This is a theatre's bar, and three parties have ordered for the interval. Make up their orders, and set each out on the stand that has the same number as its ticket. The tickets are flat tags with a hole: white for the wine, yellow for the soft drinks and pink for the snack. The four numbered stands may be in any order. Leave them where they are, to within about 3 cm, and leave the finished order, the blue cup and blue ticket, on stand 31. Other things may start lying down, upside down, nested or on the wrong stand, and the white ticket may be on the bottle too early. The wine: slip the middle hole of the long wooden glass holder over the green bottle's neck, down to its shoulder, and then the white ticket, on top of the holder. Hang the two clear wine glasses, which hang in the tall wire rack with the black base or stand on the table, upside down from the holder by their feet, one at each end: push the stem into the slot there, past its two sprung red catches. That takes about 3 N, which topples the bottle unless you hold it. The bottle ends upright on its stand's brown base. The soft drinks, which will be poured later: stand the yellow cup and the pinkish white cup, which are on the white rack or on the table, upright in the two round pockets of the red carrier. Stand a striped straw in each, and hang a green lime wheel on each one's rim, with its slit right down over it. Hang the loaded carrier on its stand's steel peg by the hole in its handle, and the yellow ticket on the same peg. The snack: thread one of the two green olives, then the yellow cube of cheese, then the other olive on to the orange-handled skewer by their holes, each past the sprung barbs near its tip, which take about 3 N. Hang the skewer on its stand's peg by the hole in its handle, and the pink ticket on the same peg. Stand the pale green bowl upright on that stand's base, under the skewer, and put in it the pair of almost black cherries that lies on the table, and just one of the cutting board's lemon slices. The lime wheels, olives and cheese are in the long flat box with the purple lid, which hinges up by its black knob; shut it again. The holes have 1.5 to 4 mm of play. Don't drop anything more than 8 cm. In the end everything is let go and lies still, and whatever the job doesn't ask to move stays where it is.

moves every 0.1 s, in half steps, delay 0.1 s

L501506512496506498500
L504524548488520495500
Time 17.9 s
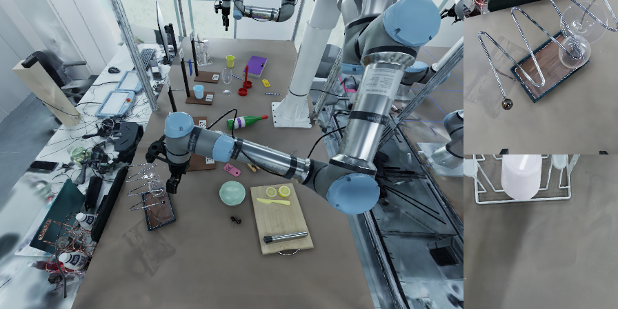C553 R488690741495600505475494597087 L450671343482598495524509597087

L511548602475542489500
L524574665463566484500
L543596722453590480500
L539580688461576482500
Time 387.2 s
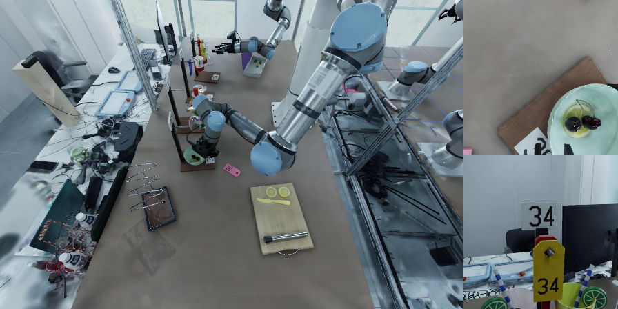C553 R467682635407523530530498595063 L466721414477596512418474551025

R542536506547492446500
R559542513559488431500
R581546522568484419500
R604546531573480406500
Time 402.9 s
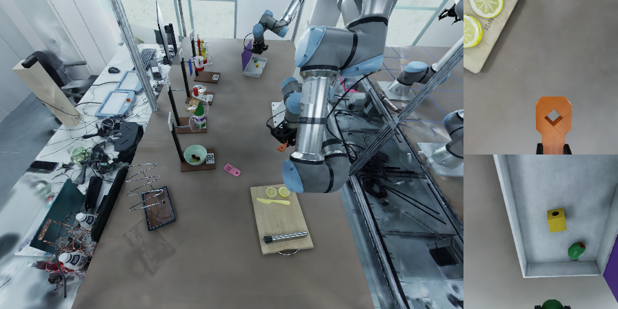C553 R567711691524577559407500538024 L577702420514598511439500579022

hold
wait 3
L496506508
L482516533504496504490
L461532572506492508490
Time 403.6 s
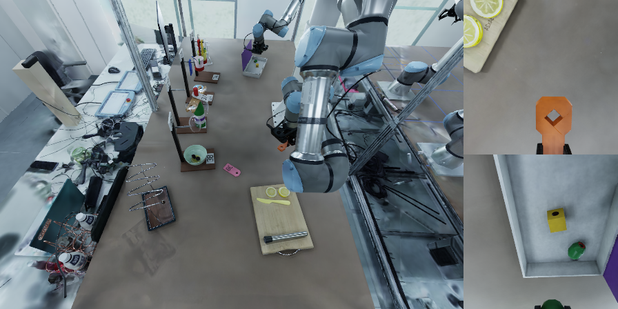C553 R567711691524577559407500538024 L576702420514598511439500579022

L434544621513488513490
L404552673517482517490
L373548721521478523490
L393536683517482519490
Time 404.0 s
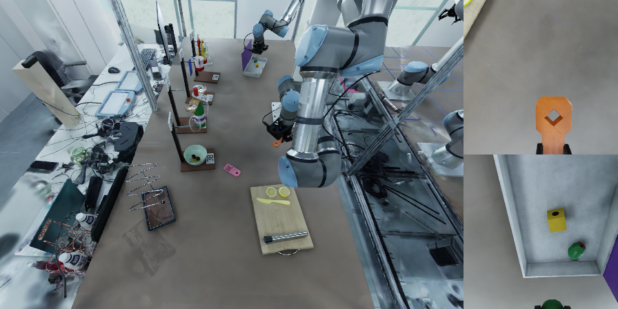C553 R567711691524577559407500538024 L570707433509598516436493576022

L372520713519480521490
L350498740521480525490
L375492696517484519490
L353468725521480523490
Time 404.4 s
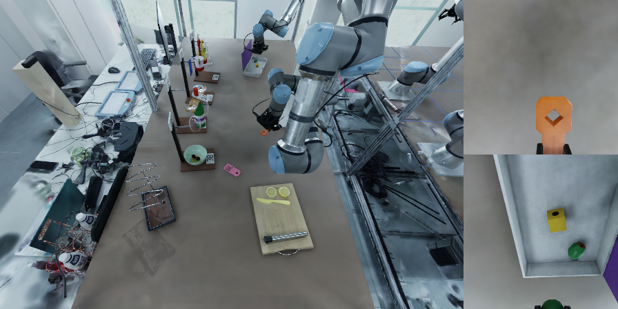C553 R567711691524577559407500538024 L554710459498597524431481570022

L390470668515486517490
L366446697519482521490
L347416720521480523490
L373426680517484519490
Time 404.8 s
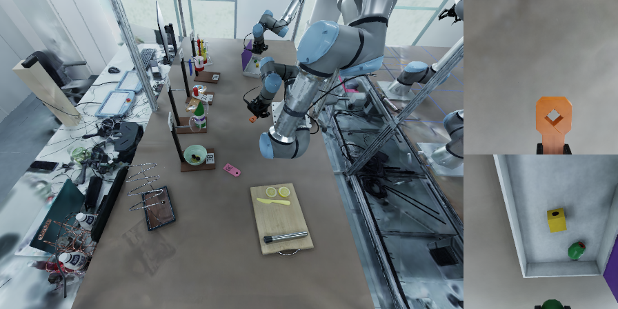C553 R567711691524577559407500538024 L539706483488594531428470563022

L361400693519484521490
L363384689519484521490
L393404647515488515490
L395396641515488515490
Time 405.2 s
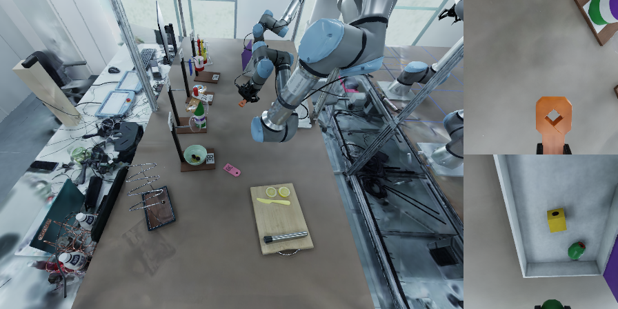C553 R567711691524577559407500538024 L522695506478590537427459555022

L410402621513488513490
L427416596511490511490
L449440567506492508490
L468462542504496506490
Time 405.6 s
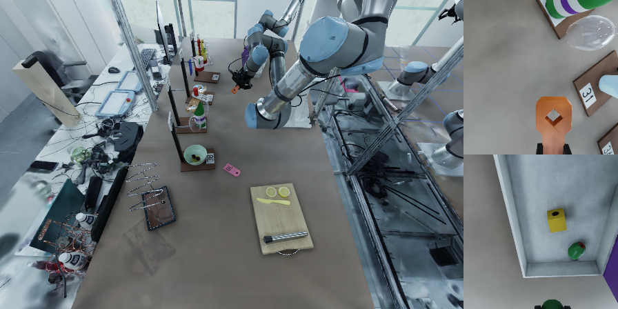C553 R567711691524577559407500538024 L511683521471587541427452549022

L483480521
L491492510
L494496506
L496498502
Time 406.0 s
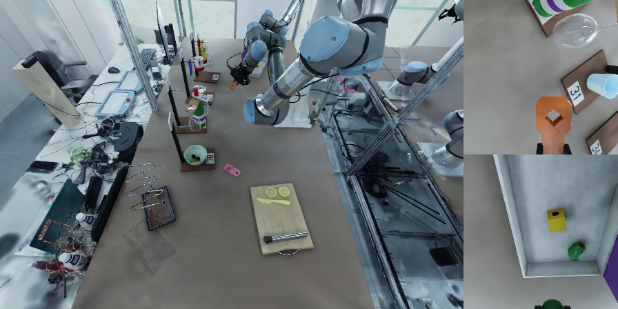C553 R567711691524577559407500538024 L509680525469586541427450548022

hold
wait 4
R496502494498500502490
R485510479494498506490
R468520452487494513490
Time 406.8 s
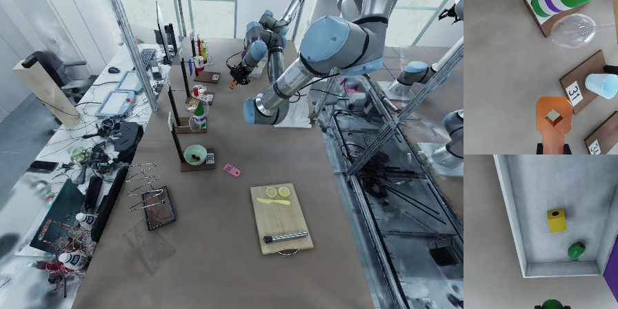C553 R567711691524577559407500538024 L508680525468585542428450548021

R446530417477490521490
R428538377467486530490
R412542338458484538490
R402538301448484545490
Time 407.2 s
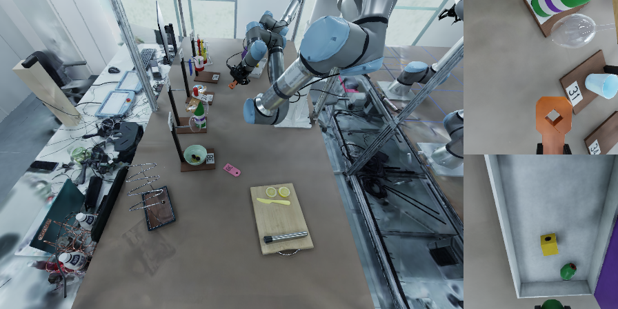C553 R560715681514584552406495534024 L508680525468585542428450548021

R396528265436484549490
R421518310448488539490
R423504288442490541490
R428486265434494541490
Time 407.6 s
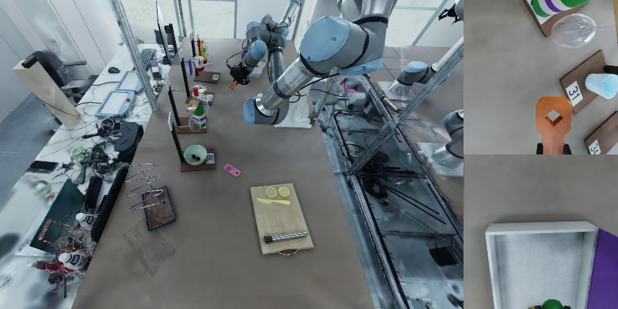C553 R550718658496594534406485531024 L508680525469585542428450548021

R431464231422496544490
R447464282436498533490
R455444270428500534490
R462422266421504530490
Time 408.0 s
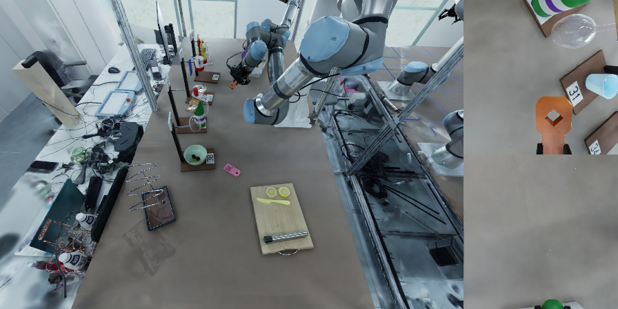C553 R542716630480598506408479534024 L508680525469585542428450548021

R470396251413506530490
R478412303429506522490
R487396308427508520490
R493384320427510516490
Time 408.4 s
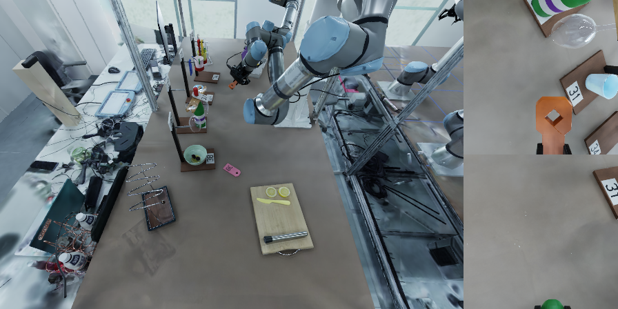C553 R537705600467590473412480543024 L508680525469585542428450548021

R497372326423510514490
R502366340422512510490
R505372362430510507490
R507390392440508505490
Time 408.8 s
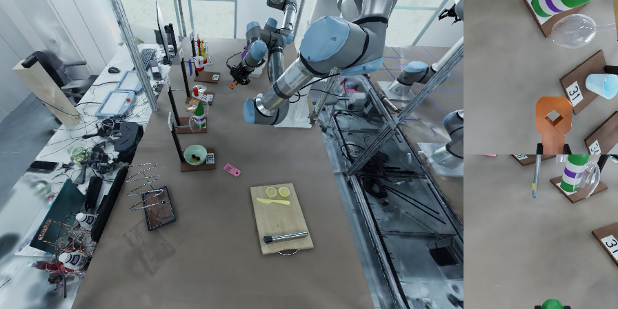C553 R537692582461578451414489551024 L508680525469585542428450548021

R506418424456506502490
R506446452472504501490
R503470474484502501490
R503486486492502500490
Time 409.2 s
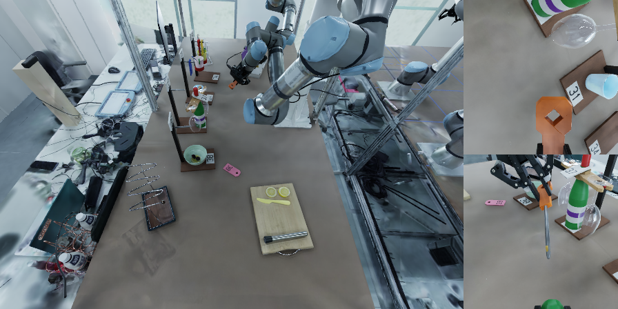C553 R537681572458566437416498554024 L508680525469585542428450548021

R502492492
R502496496
hold
hold
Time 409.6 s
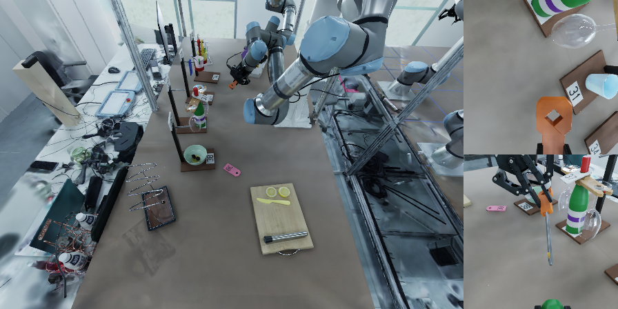C553 R538680571458564436416499555024 L508680525469585542428450548021

hold
R496498492
R491500486
R487502483
R483504483
R483506485500498500490
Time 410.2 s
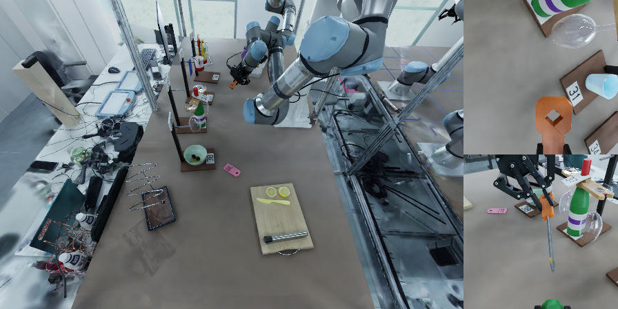C553 R537679569458564436416500555024 L508680525469585542428450548021

R483506485
R485506489
R487506489
R488506491
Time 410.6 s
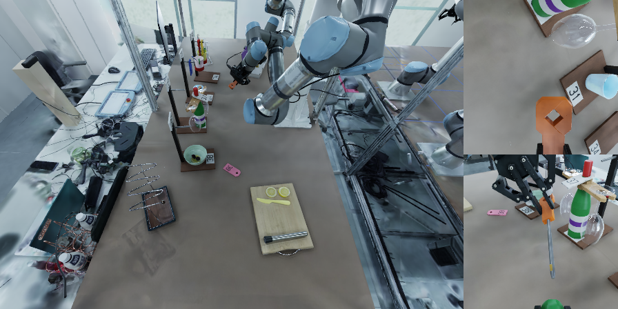C553 R535679567458563435416500554024 L508680525469585542428450548021

R490506491
R490506493
R490506493
R490506494
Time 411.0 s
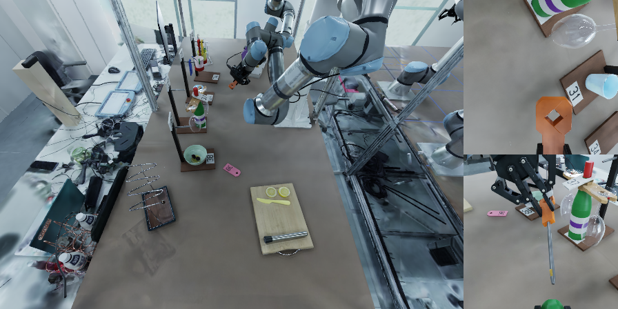C553 R534679565458563435416500554024 L508680525469585542428450548021

R492506494
R492506496
R492506496
R492506496
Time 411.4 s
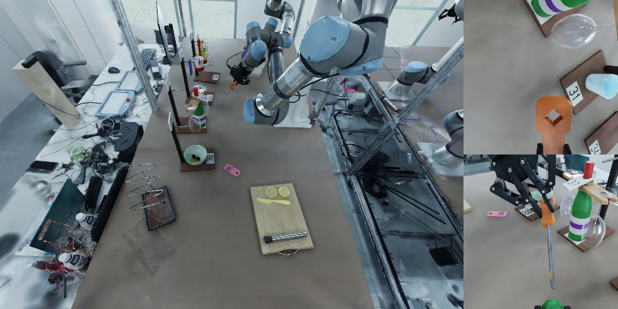C553 R533679564458563435416500554024 L508680525469585542428450548021

R492506496
R494506496
R494506496
R494506496
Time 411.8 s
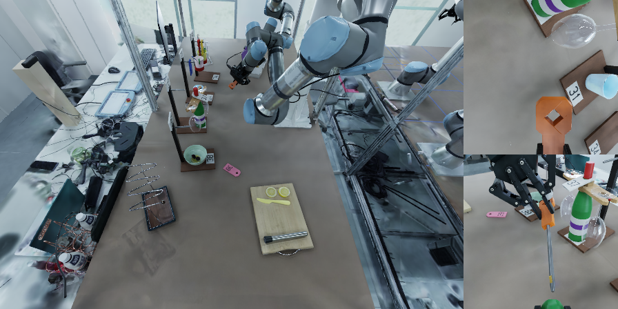C553 R533679563458563435416500554024 L508680525469585542428450548021

R494506496
R492506496
R492506496
R494504498
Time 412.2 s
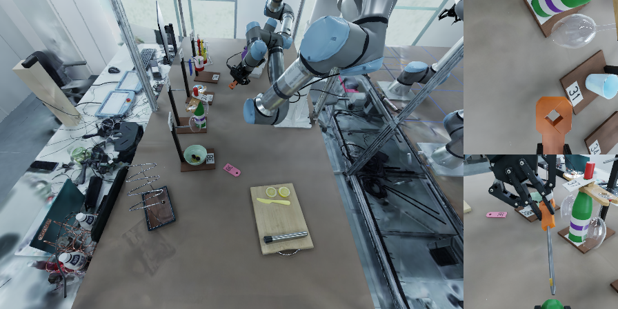C553 R532679562458563435416500554024 L508680525469585542428450548021

R496504500
R496504502
R498506502
R498506504
R498506504
R498504502
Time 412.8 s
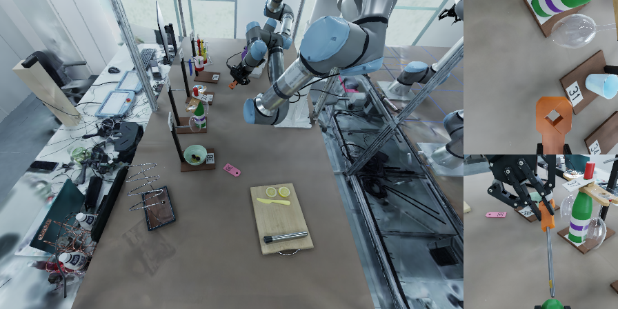C553 R532680562458563435416500554024 L508680525469585542428450548021

hold
hold
hold
hold
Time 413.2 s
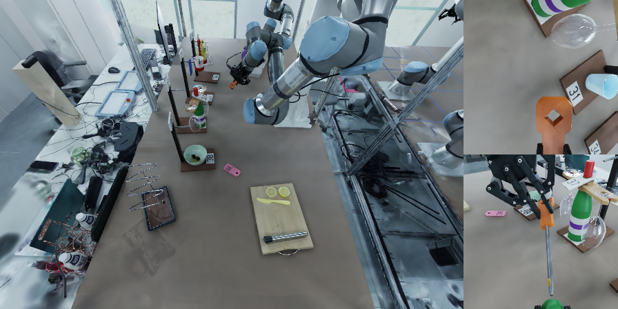C553 R531680562458564435416500554024 L508680525469585542428450548021

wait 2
R498498496
R498498494
R496498494
R496500494
R496500494
R496500492
R496500492
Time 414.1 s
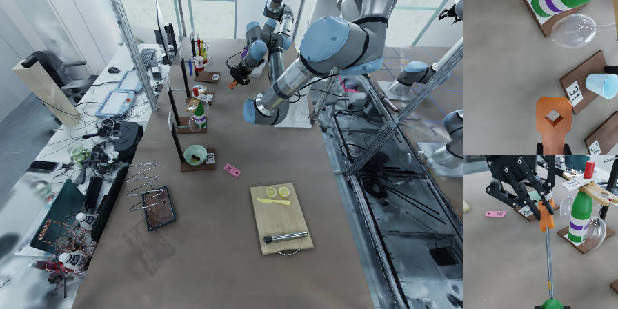C553 R531680562458564435416500554024 L508680525469585542428450548021

R496500494
R496500494
R496500494
R496500494
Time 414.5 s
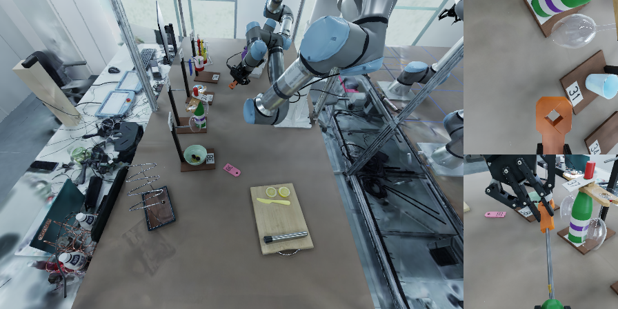C553 R531680561458564435416500554024 L508680525469585542428450548021

R496500494
R496500492
R496500494
R498500496
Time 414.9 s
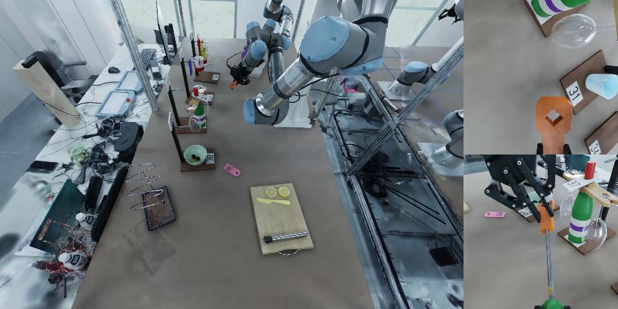C553 R530680560458564435416500554024 L508680525469585542428450548021

R498500498
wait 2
R493500488
R487498479
R480498469
R476498463
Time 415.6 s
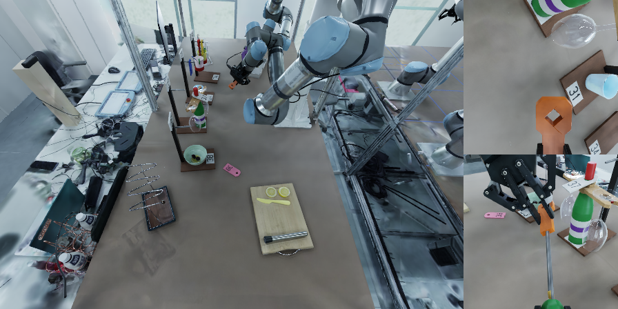C553 R529680559458564435416500554024 L508680525469585542428450548021

R478498469
R478498467
R478498467
R476498465
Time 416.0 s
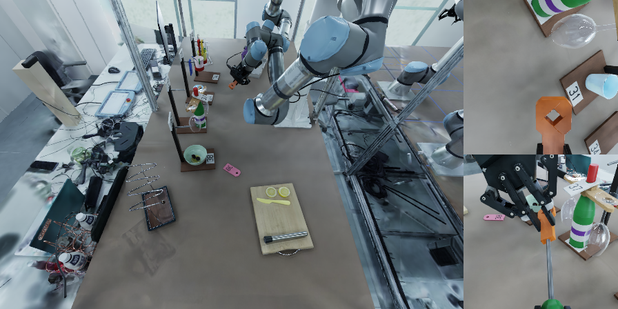C553 R527680554458564435416500554024 L508680525469585542428450548022

R476498463
R478500467
R485500477498500500514
R489500485498500500514
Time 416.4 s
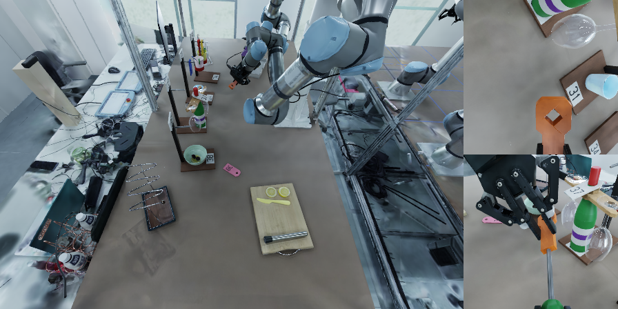C553 R524680550458564435416500554024 L508680525469585542428450548022

R494500492498500500514
R498500496498500500514
R500498498500500500508
hold
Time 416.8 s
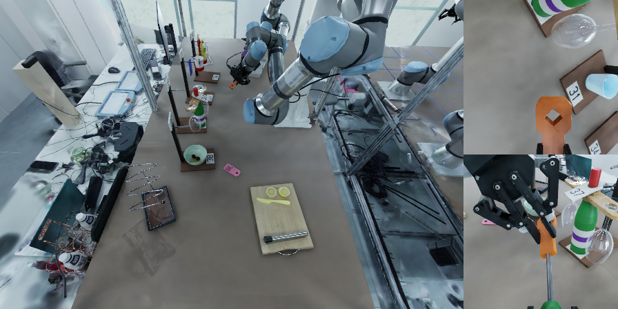C553 R523680549458563435416500554038 L508680525469585542428450548022

hold
hold
hold
hold
hold
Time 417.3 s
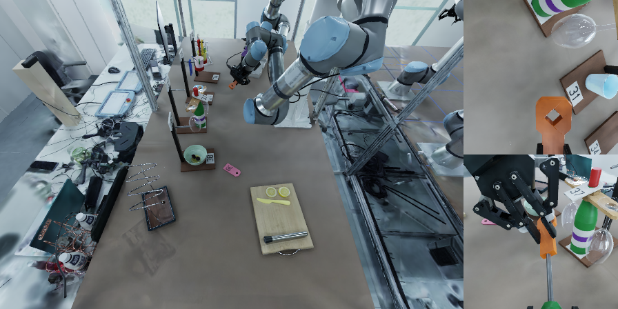C553 R523680549458564435416500554038 L508680525469585542428450548022

hold
R509486516
R517474529
R526462545
R533452554
R528462545
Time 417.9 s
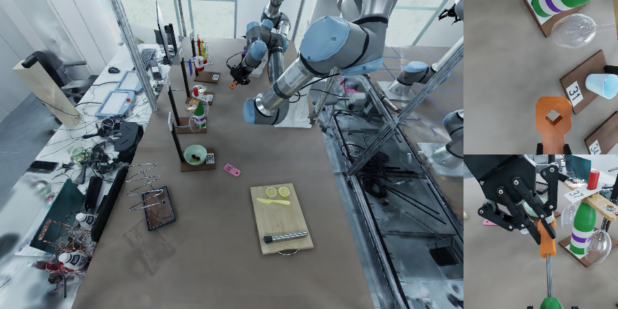C553 R525677552458563435416500554038 L508680525469585542428450548022

R520474531
R511486517
R504494510
R502498506
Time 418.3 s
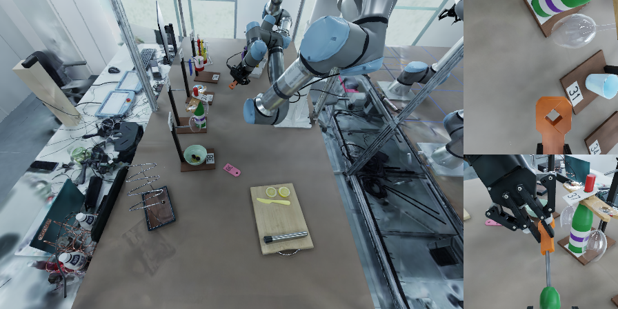C553 R527673556458563435416500554038 L508680525469585542428450548022

hold
hold
hold
hold
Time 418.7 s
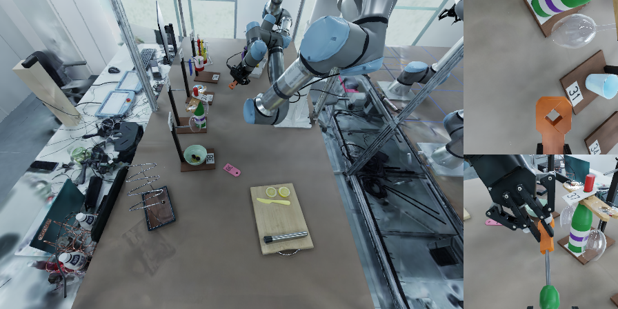C553 R528672556458564435416500554038 L508680525469585542428450548022

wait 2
R501504520502498502500
R506514572508494502500
R515520643516490501500
R530518711524484501500
R546510750528482501500
R542502702524486499500
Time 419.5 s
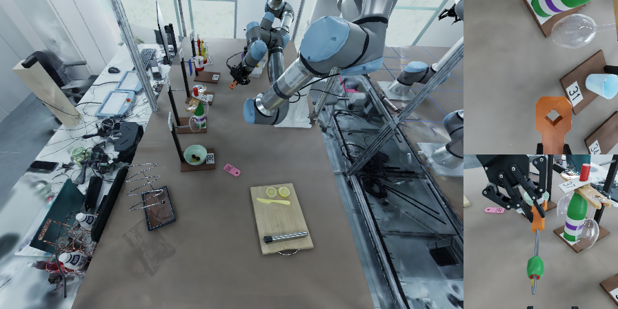C553 R529675571460567437414496551038 L508680525469585542428450548022

R547492690522486499500
R541488646518490499500
R531488603512492499500
R521492563508496500500
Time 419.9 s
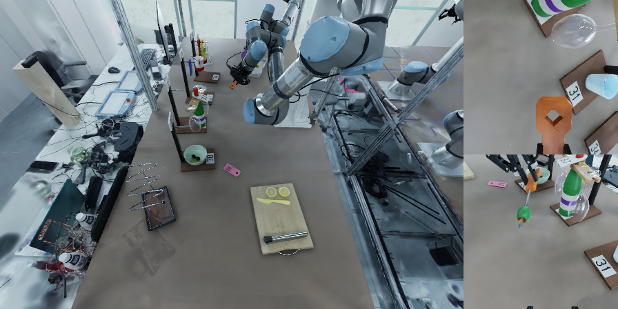C553 R534675595464573442411492545038 L508680525469585542428450548022

R512494533
R505496516
R502498508
R500498504
